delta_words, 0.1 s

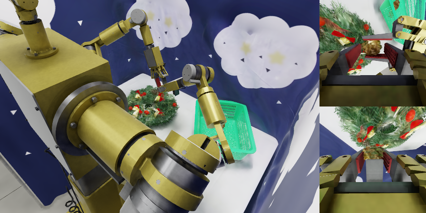R 16 632 887, -47 62 63, -80 -1 -60, 36. L 14 622 888, 30 86 -41, 51 -50 -70, 54. Camera 813, 0 65 76, 100 0 0

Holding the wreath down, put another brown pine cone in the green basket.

R right 0 close 7 L left 6 up 18 away 9 tipaway 0 open 1
